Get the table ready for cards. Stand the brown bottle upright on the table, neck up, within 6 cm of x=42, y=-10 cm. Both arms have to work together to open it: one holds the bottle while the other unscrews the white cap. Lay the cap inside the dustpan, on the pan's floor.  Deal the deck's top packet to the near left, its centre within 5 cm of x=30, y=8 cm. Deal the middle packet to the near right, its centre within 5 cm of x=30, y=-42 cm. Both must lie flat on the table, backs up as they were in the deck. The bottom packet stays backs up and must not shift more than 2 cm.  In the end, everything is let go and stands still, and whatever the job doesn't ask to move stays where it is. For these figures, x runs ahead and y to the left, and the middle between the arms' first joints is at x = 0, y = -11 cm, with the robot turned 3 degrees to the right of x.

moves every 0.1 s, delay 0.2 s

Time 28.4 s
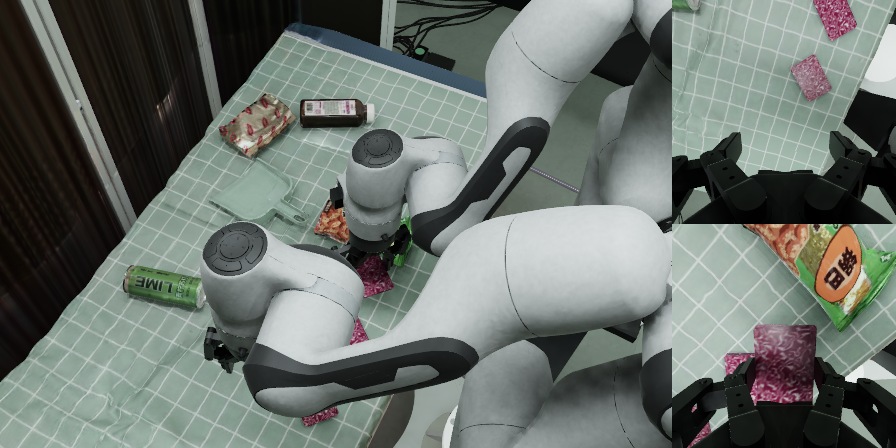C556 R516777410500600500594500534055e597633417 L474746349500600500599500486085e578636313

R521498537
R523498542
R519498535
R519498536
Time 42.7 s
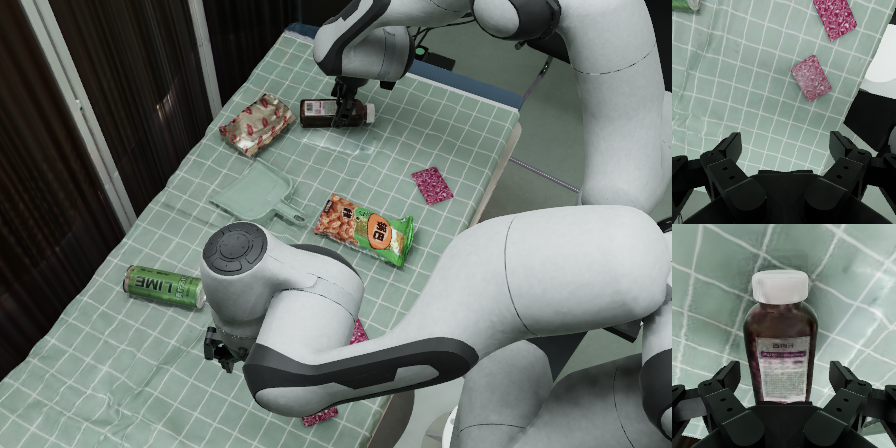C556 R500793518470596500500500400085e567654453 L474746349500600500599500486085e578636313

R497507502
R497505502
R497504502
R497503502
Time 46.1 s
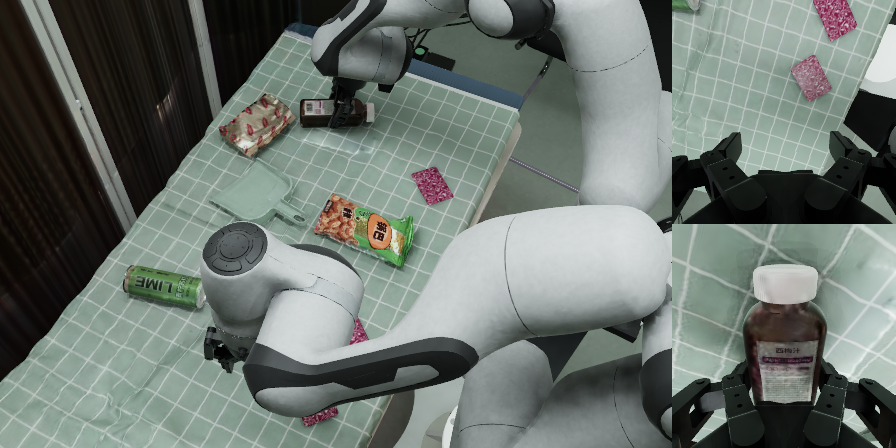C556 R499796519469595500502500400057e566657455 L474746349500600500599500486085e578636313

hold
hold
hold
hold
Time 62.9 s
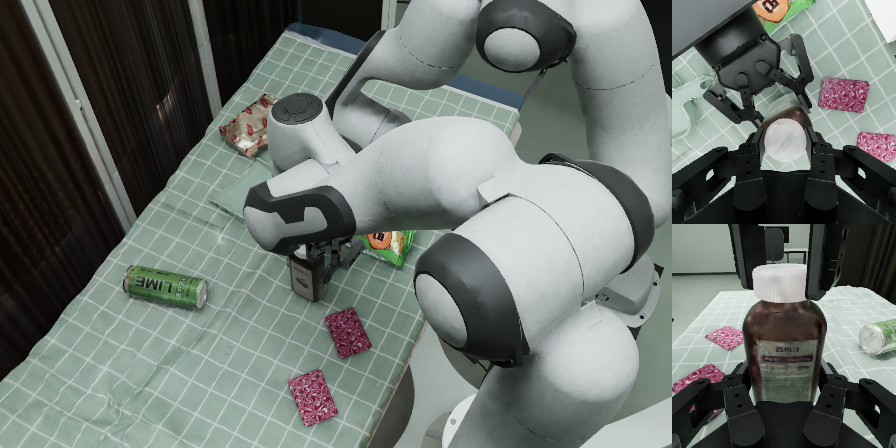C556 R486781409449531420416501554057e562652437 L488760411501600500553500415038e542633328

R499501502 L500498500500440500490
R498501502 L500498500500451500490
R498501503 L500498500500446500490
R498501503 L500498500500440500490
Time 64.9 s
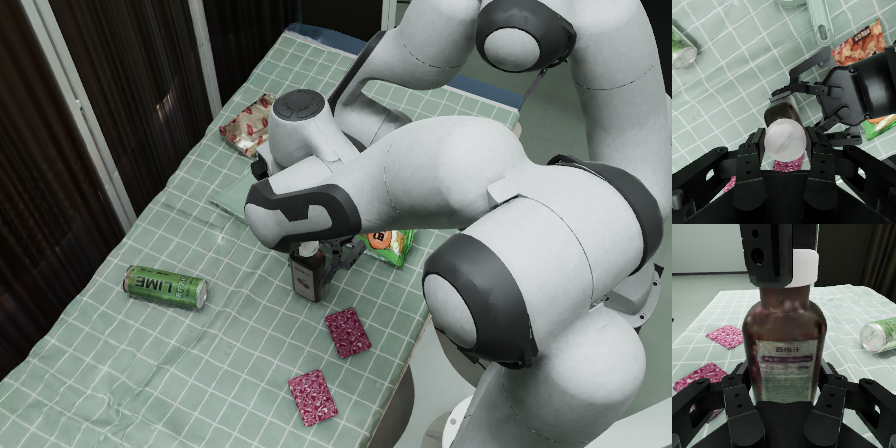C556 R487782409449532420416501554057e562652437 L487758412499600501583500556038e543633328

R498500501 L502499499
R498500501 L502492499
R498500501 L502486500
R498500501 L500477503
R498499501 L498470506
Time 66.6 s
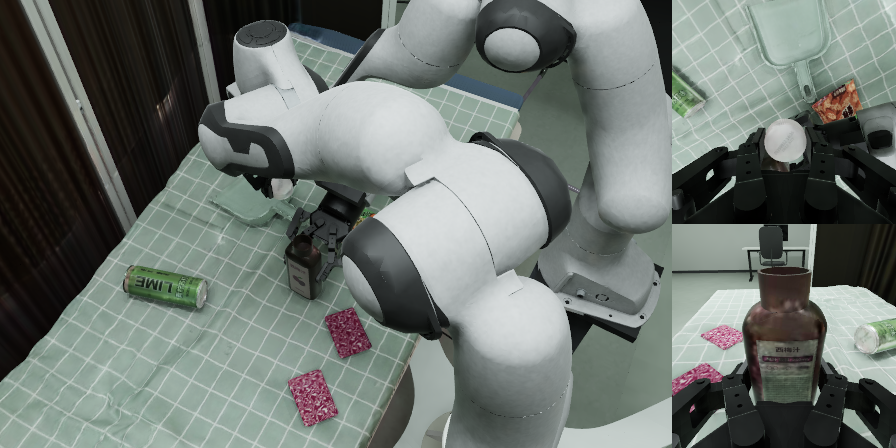C556 R485781410449532420416500554057e562652437 L476749436501600500583499556038e526639338

R502500499499500501519 L472519532
R501500499499500501510 L470523532
L469527533
L467529536
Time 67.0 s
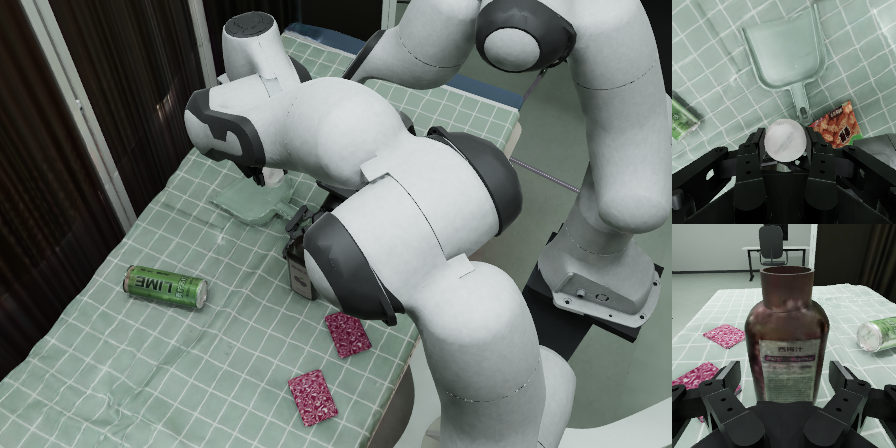C556 R486782410449532420416501554085e562652437 L471754445502600501583498556038e517645345

L471525530
L471527532
L469528534
L471524529499500503490
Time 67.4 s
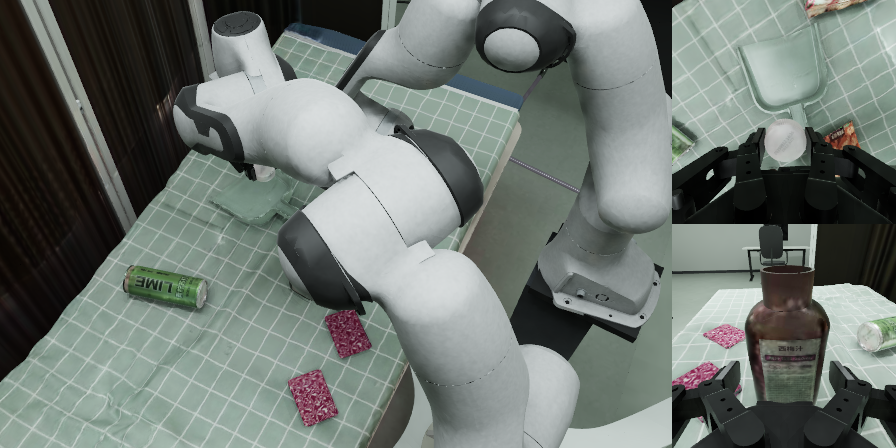C556 R486782410449532420416501554085e562653437 L467760453503600501583497556038e510652351

R503497503 L473522526499501503490
R505495507 L476519522499501503490
R511492517 L479513515499501504490
R516488526 L482508510499501504490
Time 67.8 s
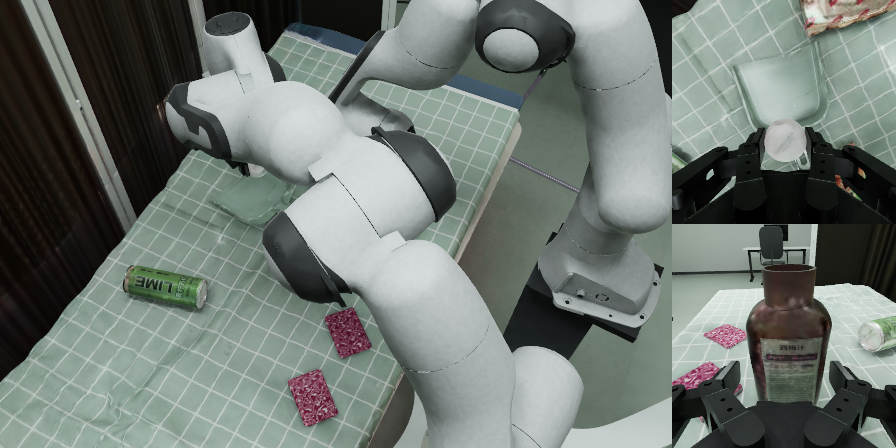C556 R486782410449532420416501554085e562653438 L463766461504600501583497556038e506660357

R522483534 L484505506499501504490
R524479535 L486503503499501504490
R520479528 L486503502499501504490
R518477521 L487503501499501504490
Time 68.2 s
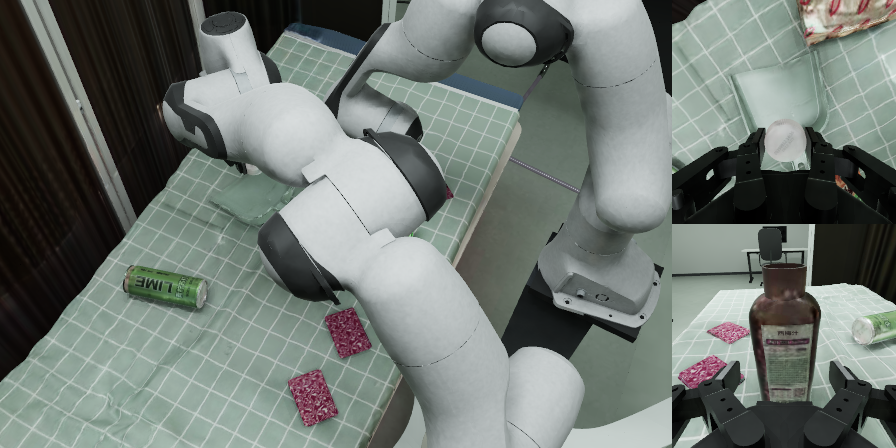C556 R489781416448531420416501555085e563652440 L461768463504600501583496556038e504664360

R515477515 L487504501499501504490
R514477512 L487504501499501504490
R513479511 L487504501499501504490
R512481510 L487504501499501504490
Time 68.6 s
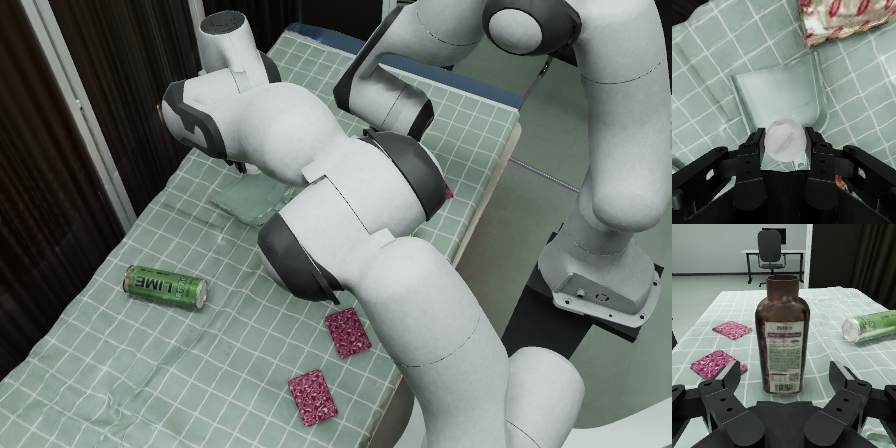C556 R493777423447531421417500555085e567650442 L461768464504600501582496556038e504664360

R511483508 L487504501499501504490
R510484508 L490504501499501504490
R510485507 L493503502
R509485508 L497502502
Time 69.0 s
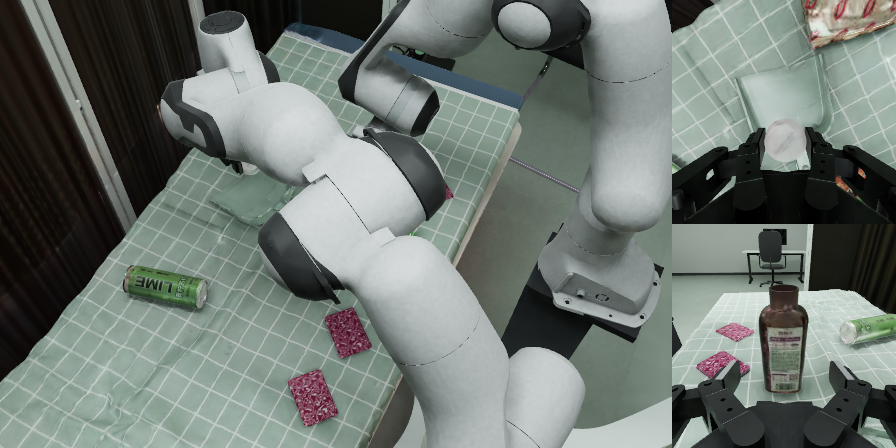C556 R495774425448531421416499555085e570648442 L459768463502600500583498556038e504664360

R509485507 L498501502
R508487506
R507489504
R507490503
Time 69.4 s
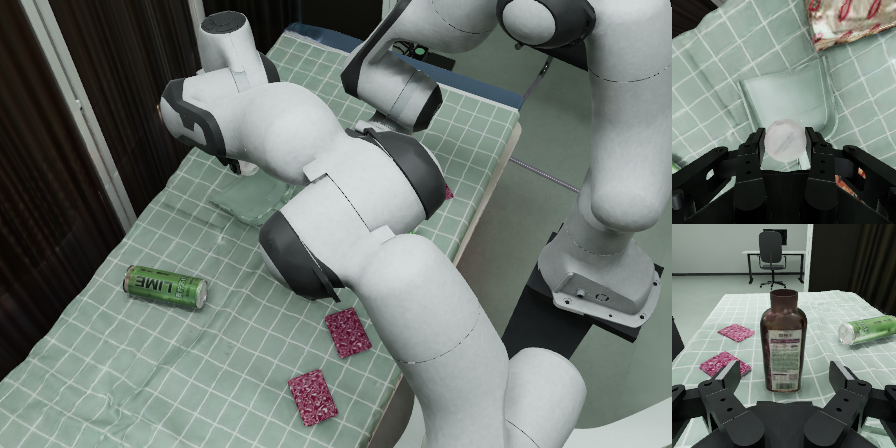C556 R496772427448531421416499555085e571647442 L458769464501600499583500556038e504665361

R507491502
R506492502
R506492502
R506492503
R506492503
R506492503
R506492503
R506492503
R505492502
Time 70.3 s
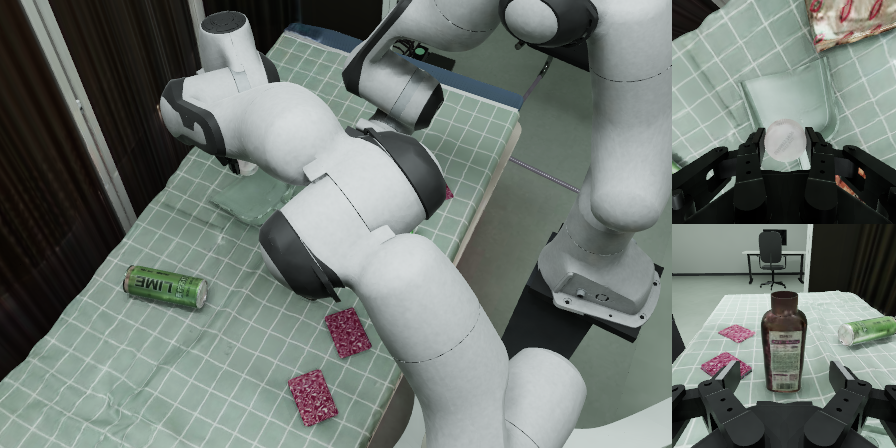C556 R496772427448531420416499555085e572646442 L458769464500600499583500556038e504665361

R503494501
R502496500
hold
hold
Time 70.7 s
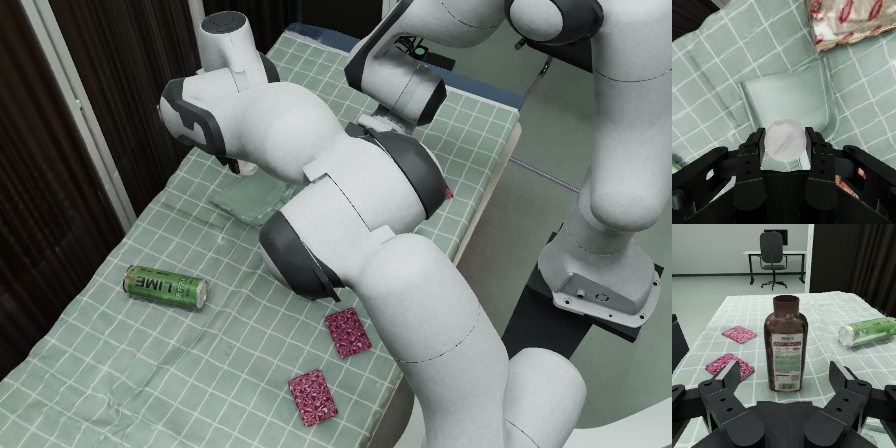C556 R497770428448531420416500554085e574645441 L458769464500600500583500556038e504665361

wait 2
L500508500
L499517501
L499531502
L498542503
L499541503
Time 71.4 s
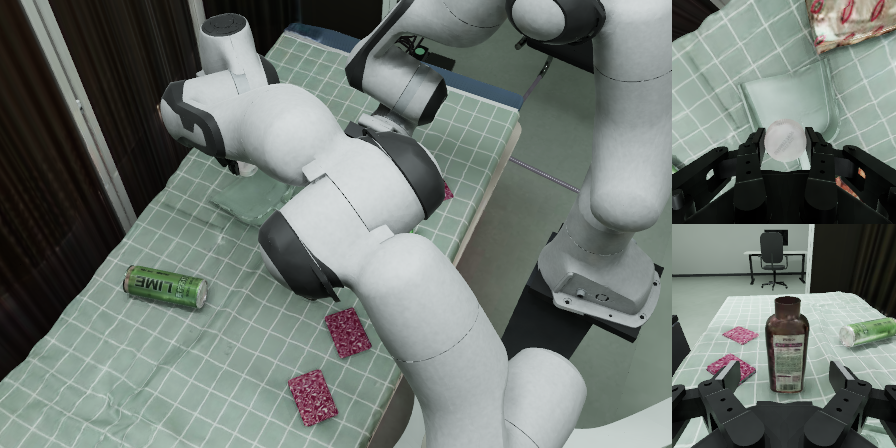C556 R498769428448531420416500554085e574645441 L457771464500600500583500556038e504666362

L498539504
L498533505
L497527505
L497519505
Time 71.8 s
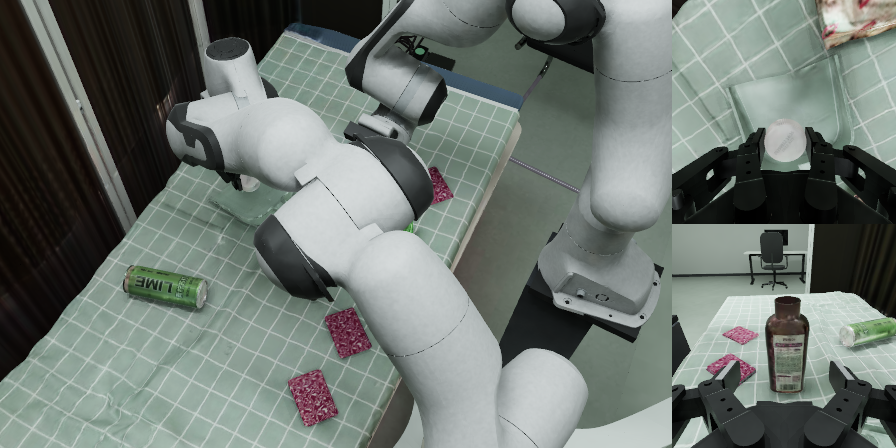C556 R498769428448531420416500554085e574645441 L458784464500600499583500555038e502671365

L497516504
L497513503
L497511503
L498510502
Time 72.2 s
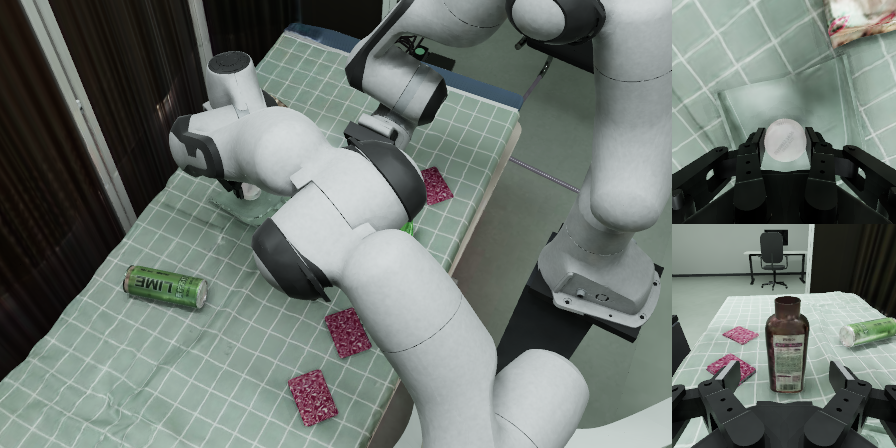C556 R498769428448531420416500554085e574645441 L457791465500600499583500555038e501676367

L498508502
L498508502
L498508502
L498507502
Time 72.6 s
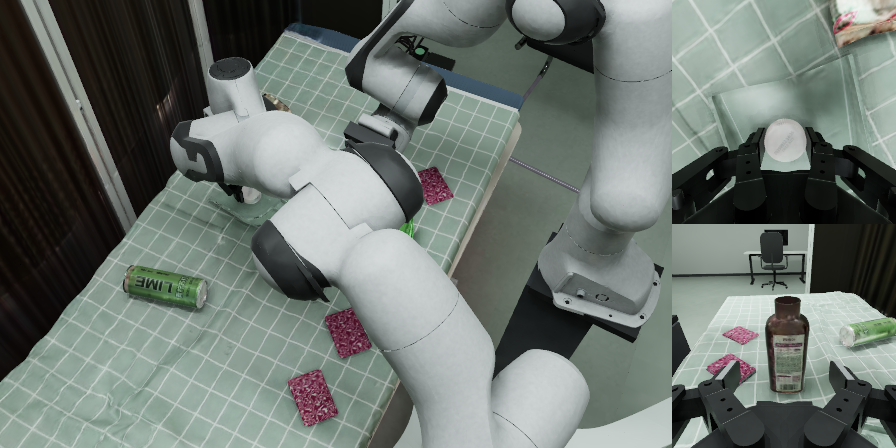C556 R498769428448531420416500554085e574645441 L457794465500600499583500555038e500677368

L499505502
L499503502
L498500501
L498500501
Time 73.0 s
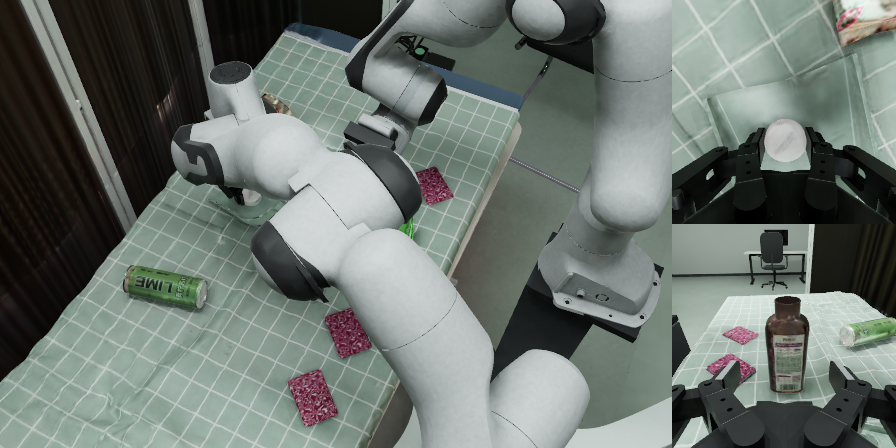C556 R498769428448531420416500554085e574645441 L457796465500600499583500555038e500679368

L498500501
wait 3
L499500501500500500523
L499500501500500500523
L500500500500500500523
L500499500500500500516
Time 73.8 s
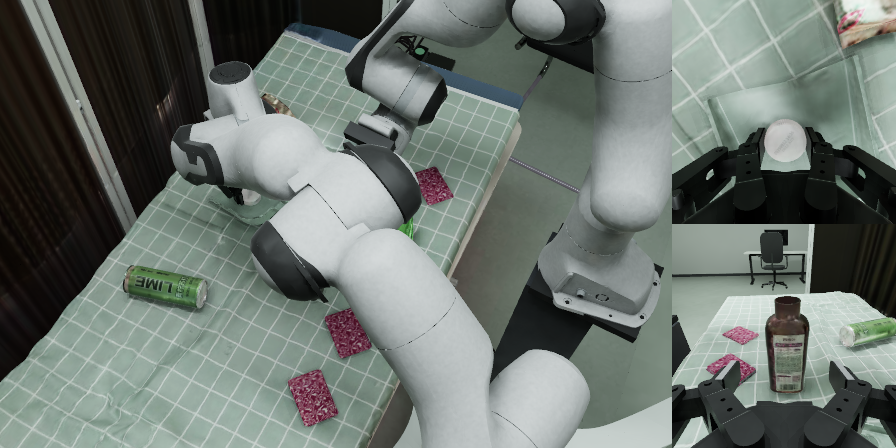C556 R498769428448531420416500554085e574645441 L457796466500600500583500556042e500679368

L500499500500500500507
hold
hold
hold
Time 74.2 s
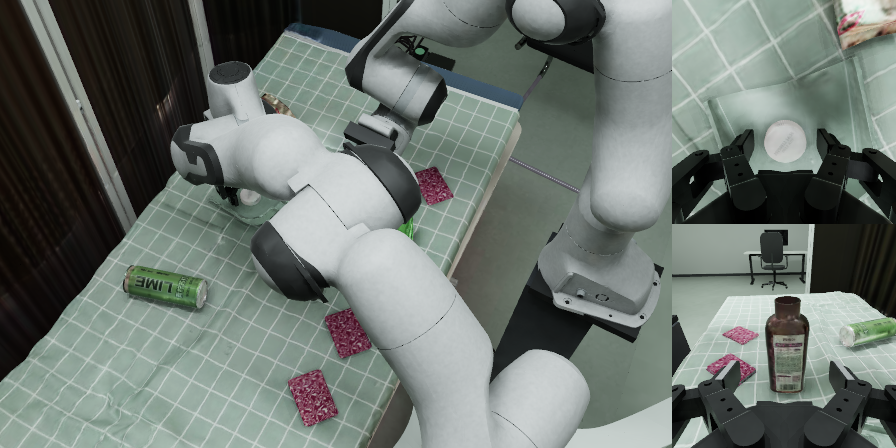C556 R498769428448531420416500554085e574645441 L457796466500600500583500556061e500679368

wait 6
L501498499
L501497499
L501486499
L501475499
L501458499500500500524
L503444497499500499524
L505430495499500498521
L508421494499500497512
L508429492499500497500
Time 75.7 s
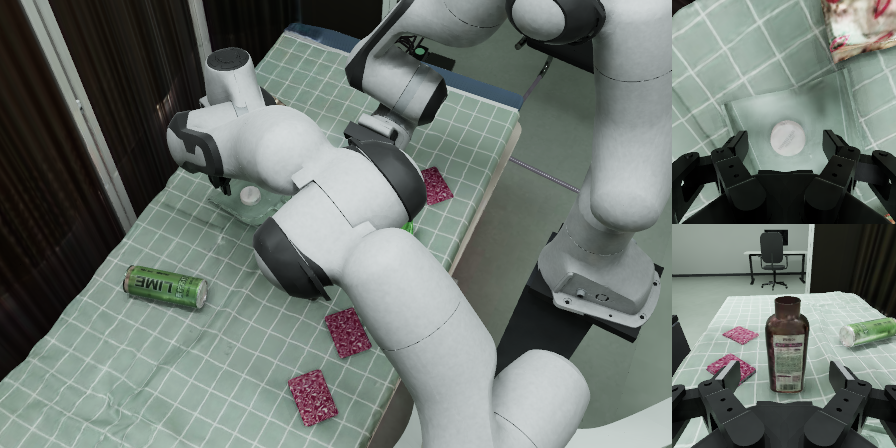C556 R498769428448531420416500554085e574645441 L455787467498600501583501556077e501675367

L509440491499501496500
L509464490499501496500
L509483491499502495500
L508496491499502495500
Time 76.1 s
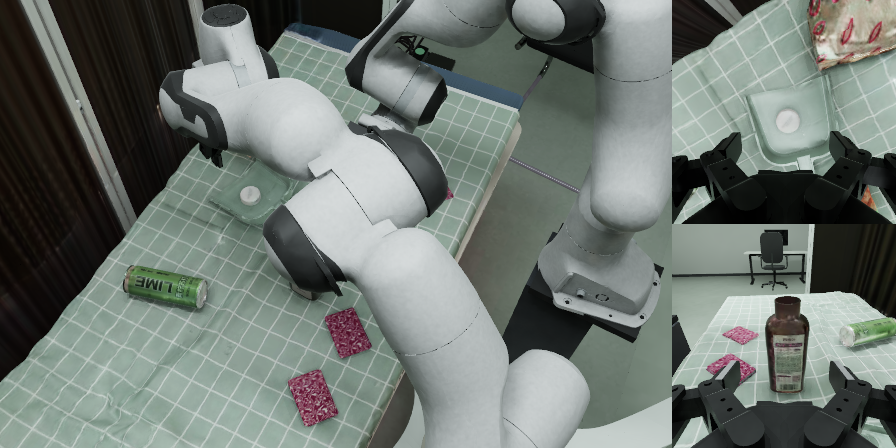C556 R498769428448531420416500554085e574645441 L455766468496600501582503557085e505667364

L509501492499502495500
L508501493499503495500
L509501493499503495500
L509501493499503495500
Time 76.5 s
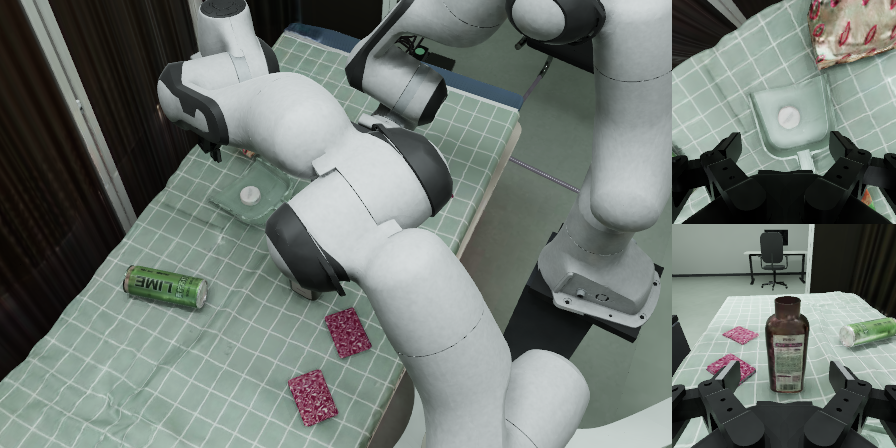C556 R498769428448531420416500554085e574645441 L455763467496600500582503558085e506665363

L508501493499502495500
L508501494500502495500
L508501494500502495500
L508501494500503495500
L508500494500503495500
L508500494500503495500
L508500494500502495500
L508500494500502495500
L508500494500502495500
L508501494500503495500
L508501494500503496500
L507500494499502496500
L507500495499502497500
L507499496499502497500
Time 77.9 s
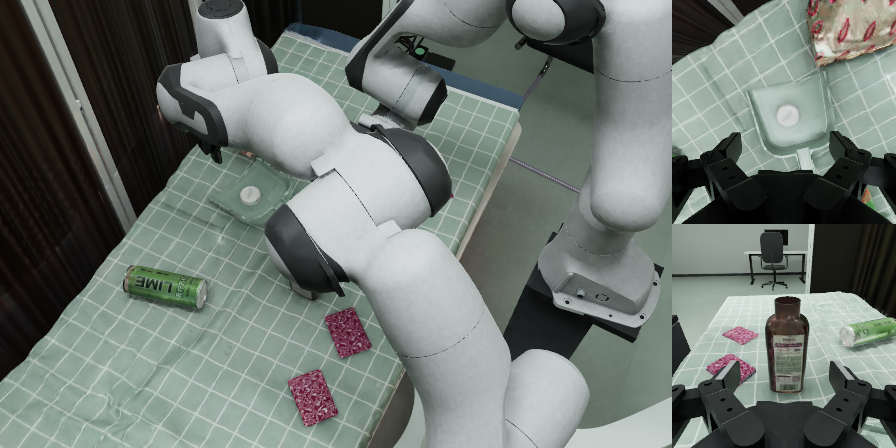C556 R498769428448531420416500554085e574645441 L455764467497600500582502557085e506665363

L506499496500502497500
L506499496500502497500
L506499496500502497500
L505499496500502497500
L505499496500502497500
L504499495
L504500495
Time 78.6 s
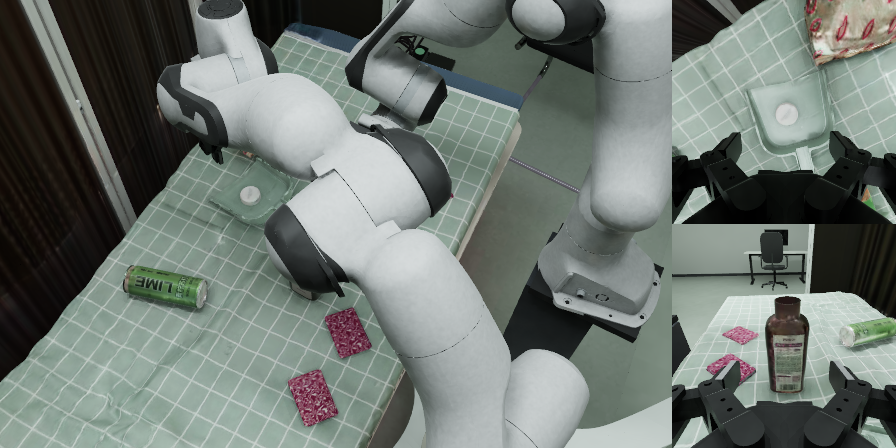C556 R498769428448531420416500554085e574645441 L456764467498600500582501557085e506665363

L505500496
L505500496
L505499496
L504499496
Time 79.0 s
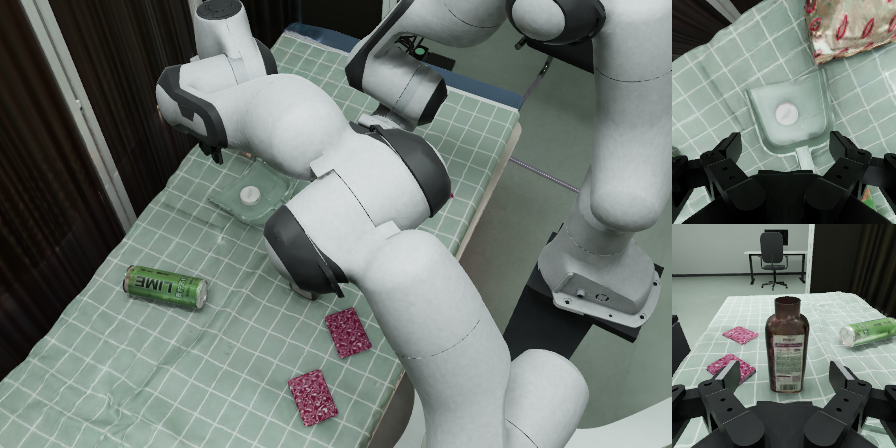C556 R498769428448531420416500554085e574645441 L456764467499600501582501557085e506665363

L504499496
L504499496
L504499496
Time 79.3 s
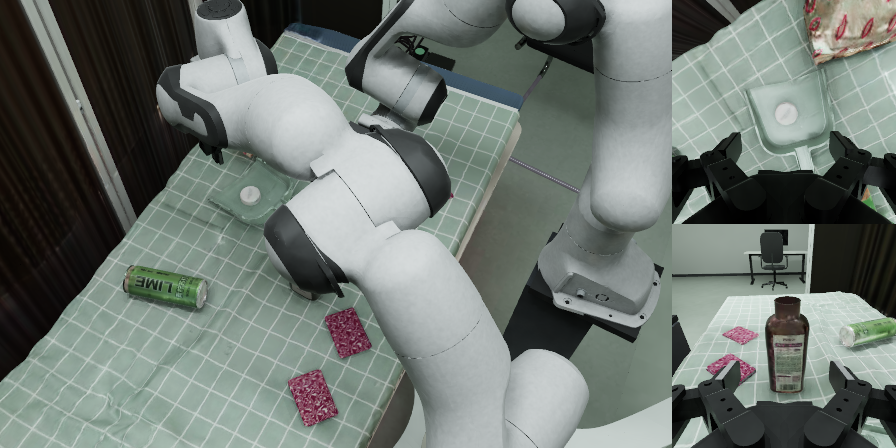C556 R498769428448531420416500554085e574645441 L456764467499600501583501557085e506665363

done
